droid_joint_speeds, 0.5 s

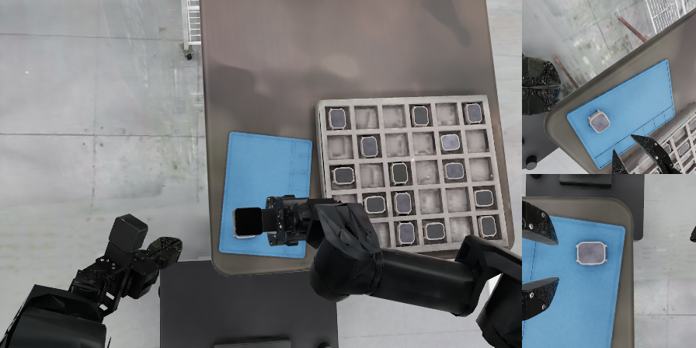R joints -33 -14 80 -94 22 72 52, 289 35 -94, -1 15 -99, 100 4 0, 44. L joints 29 37 -2 -111 21 44 -32, 247 232 -83, 28 -52 -81, -56 -77 30, 0. Camera 281 190 843, 12 -15 -98, -2 -99 14

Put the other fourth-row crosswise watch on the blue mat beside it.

[-0.08, -0.60, -0.12, -0.20, -0.06, -0.35, 0.06, 0.57, 0.00, 0.00, 0.00, 0.00, 0.00, 0.00, 0.00, 1.00]
